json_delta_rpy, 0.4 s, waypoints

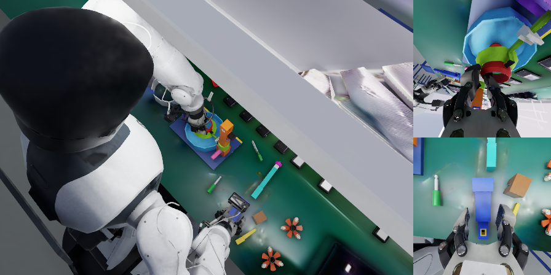R 189 -325 50, 59 7 -80, 12 -99 1, 63. L 328 -12 109, -2 -27 -96, 92 37 -13, 6. Camera 54 -318 1131, 24 25 -94, 71 -70 0

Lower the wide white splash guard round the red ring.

{"right": {"position": {"x": 0.1, "y": -0.2, "z": 0.0}}, "left": {"position": {"x": -0.2, "y": 2.0, "z": -0.7}, "rotation": {"roll": 0.2, "pitch": 0.0, "yaw": 0.0}, "grip": 0.14}}
